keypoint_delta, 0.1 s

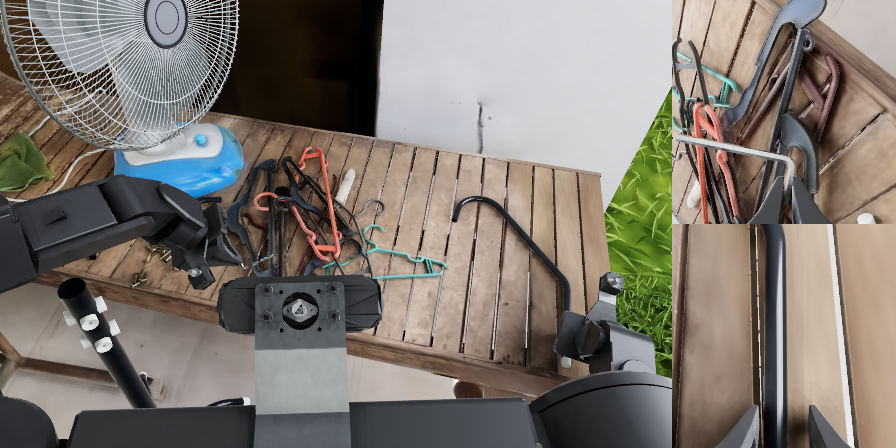R 386 786 461, 5 81 59, 95 15 -29, 25. L -168 696 553, 56 82 11, -78 57 -26, 4. Camera 802, 0 74 67, 100 0 0

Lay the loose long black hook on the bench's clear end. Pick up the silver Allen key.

R499498499496499502504500500 L499499500505496504498501501
